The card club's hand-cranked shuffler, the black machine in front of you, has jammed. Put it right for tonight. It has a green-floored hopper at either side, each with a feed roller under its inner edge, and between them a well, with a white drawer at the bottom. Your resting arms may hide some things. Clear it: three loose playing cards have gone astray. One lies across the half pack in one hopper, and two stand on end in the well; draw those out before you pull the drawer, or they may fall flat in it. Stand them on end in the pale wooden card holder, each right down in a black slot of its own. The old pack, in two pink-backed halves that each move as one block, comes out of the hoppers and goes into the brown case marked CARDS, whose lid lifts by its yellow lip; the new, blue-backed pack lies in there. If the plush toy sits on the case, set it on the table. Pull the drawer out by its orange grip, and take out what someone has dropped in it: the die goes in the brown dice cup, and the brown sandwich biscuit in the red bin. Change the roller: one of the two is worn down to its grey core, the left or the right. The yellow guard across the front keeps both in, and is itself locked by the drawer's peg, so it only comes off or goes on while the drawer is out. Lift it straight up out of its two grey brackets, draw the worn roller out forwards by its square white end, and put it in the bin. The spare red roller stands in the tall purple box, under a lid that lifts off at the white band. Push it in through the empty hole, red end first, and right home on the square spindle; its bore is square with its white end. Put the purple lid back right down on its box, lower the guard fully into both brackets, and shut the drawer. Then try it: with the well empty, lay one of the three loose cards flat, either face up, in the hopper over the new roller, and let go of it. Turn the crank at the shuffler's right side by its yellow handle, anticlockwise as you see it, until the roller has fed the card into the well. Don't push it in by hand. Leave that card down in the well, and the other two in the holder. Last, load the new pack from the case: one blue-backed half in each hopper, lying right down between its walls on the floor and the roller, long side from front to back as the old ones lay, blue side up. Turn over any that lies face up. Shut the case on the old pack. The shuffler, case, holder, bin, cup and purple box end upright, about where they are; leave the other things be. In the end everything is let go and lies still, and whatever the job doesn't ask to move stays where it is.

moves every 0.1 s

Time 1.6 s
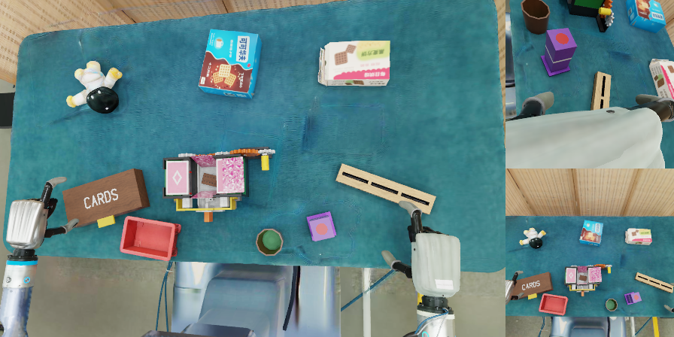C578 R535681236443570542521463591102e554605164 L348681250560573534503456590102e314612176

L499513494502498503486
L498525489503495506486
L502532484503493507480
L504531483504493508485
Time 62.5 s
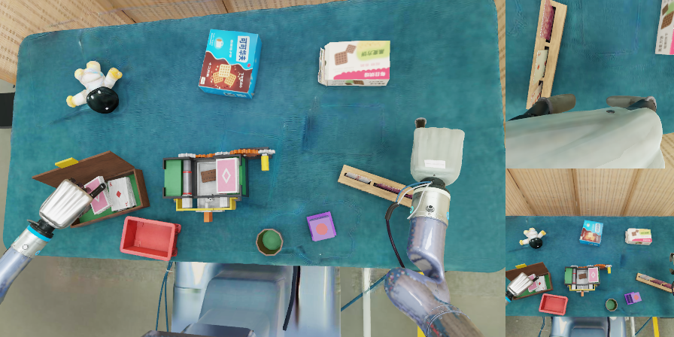C578 R549687278494599515510486599039e543592200 L350702254523597499572484568060e316608189

L479502494498504506490
L476503492497506507490
L472502493498506508490
L479501494498505506490
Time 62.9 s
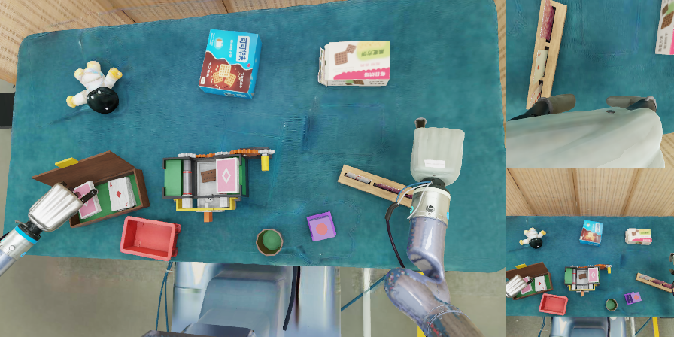C578 R549687278494599515510486599039e543592200 L341703251514599493577493563060e316606190

L487500497499503504490
L492504499500502503490
L494508498
L496509497499501501490
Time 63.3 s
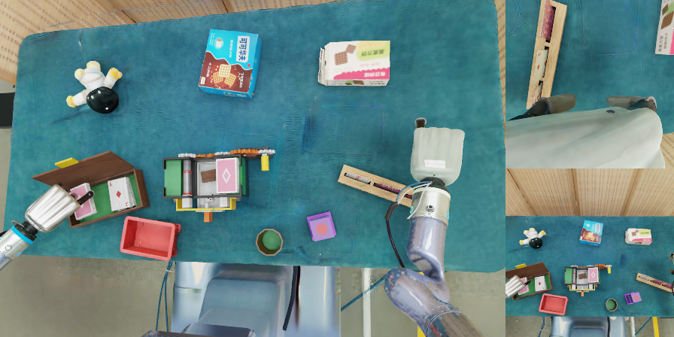C578 R549687278494599515510486599039e543592200 L337705250510599492579497561060e317607190

L497507498
L497506499500501501490
L497505499
L497505498500501501490
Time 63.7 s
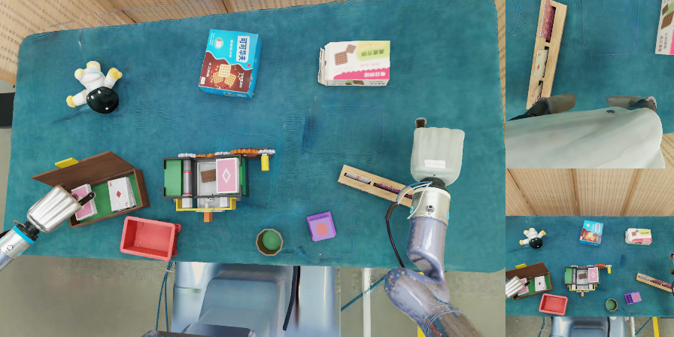C578 R549687278494599515510486599039e543592200 L336708250509599492579498561060e317609190

L497506498499501502490
L498504499
hold
hold
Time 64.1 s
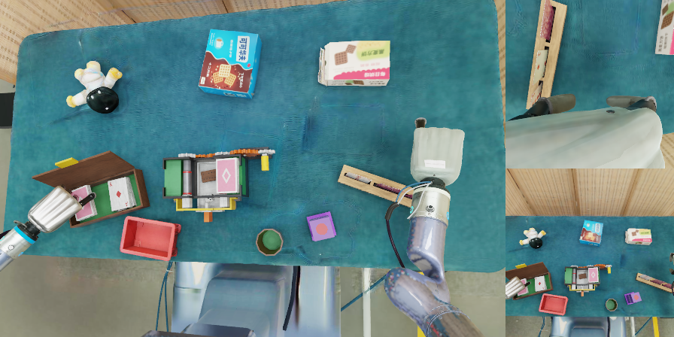C578 R549687278494599515510486599039e543592200 L335709250507599491580500560060e317610191

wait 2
L500507499
L500515499500502500490
L501511498
L501510499
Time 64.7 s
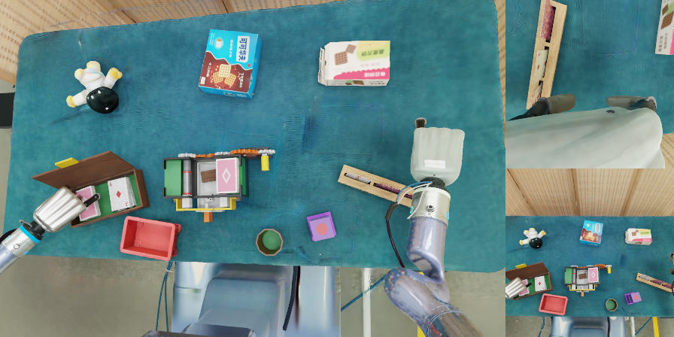C578 R549687278494599515510486599039e543592200 L335713250507599491581500559060e318614191

L499511500
L500511498
L501507499
L501506499
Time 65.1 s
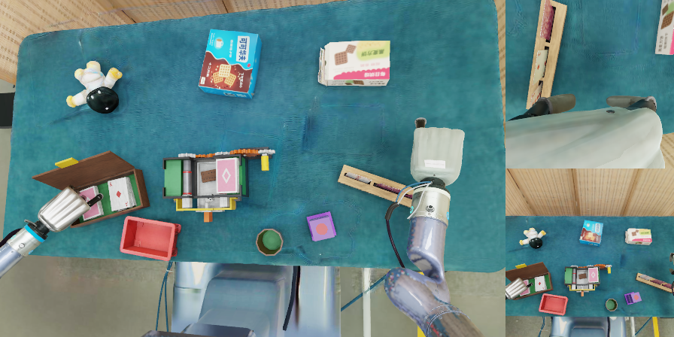C578 R549687278494599515510486599039e543592200 L335717250507599491581500559060e319618191

L500506499
L500507499
L500507500
L500507499
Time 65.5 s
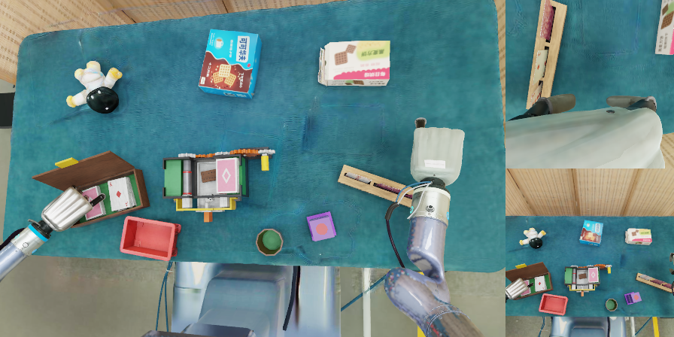C578 R549687278494599515510486599039e543592200 L335720250507599491581500559060e320621191

L500504499
L500501499500500500522
L500500500500500500522
L500500500500500500512
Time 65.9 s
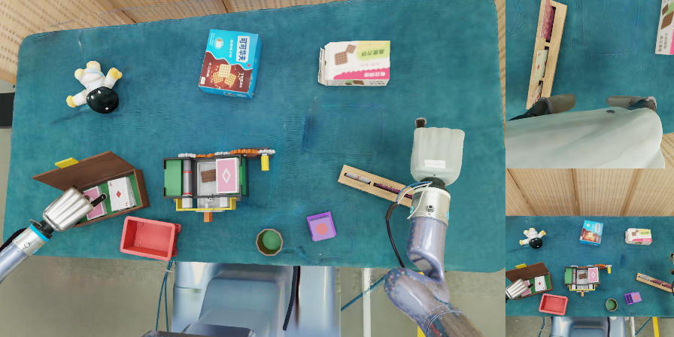C578 R549687278494599515510486599039e543592200 L335720249507599491581500559071e321622191

L500500499500500500505
hold
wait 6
L499485500
L499471501
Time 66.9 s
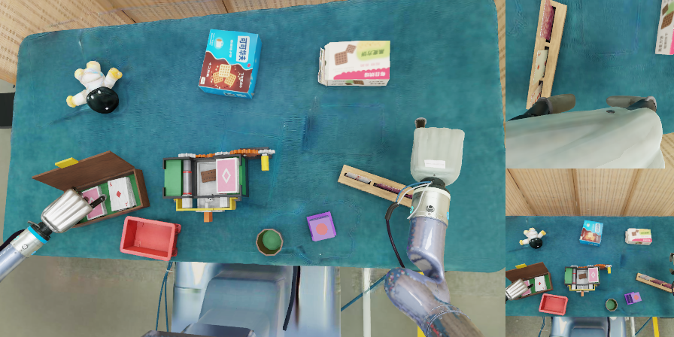C578 R549687278494599515510486599039e543592200 L335717248507599490581500558072e319618191

L505462508501500500500
L514459512502501500500
L522470516502503499495
L525483519501503499495
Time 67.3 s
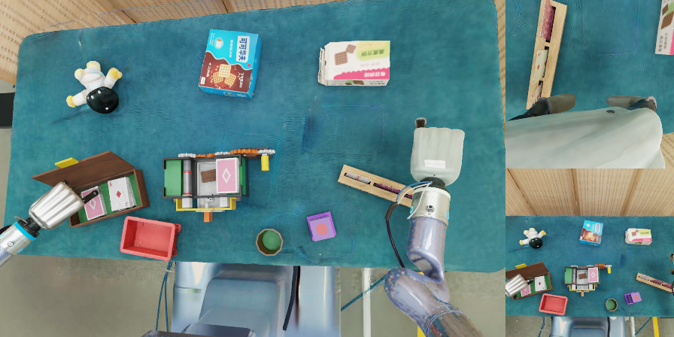C578 R549687278494599515510486599039e543592200 L342703253508599492583498556072e318605193

L529489519501504499500
L520492513
L519492513501502500500
L524490516502503500500
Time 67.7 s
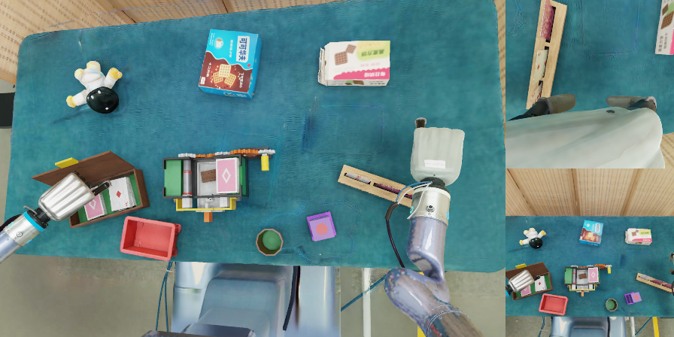C578 R549687278494599515510486599039e543592200 L352700259508599494585497552072e320601198

L531487520502504499500
L520492513
L520492513501503500500
L524491515502503500500
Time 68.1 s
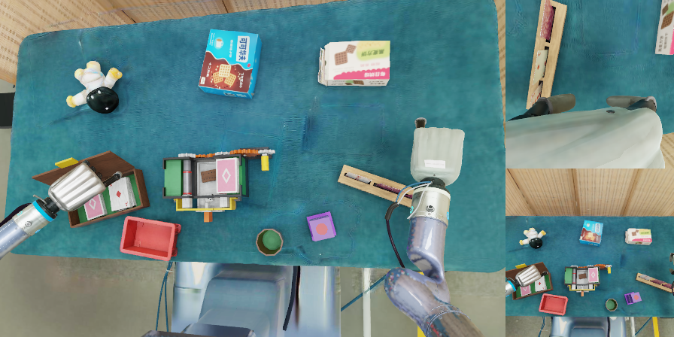C578 R549687278494599515510486599039e543592200 L362696265508600495588495548072e322599202

L531488519502504499500
L520492512
L522493511502503499500
L527493512502504499500
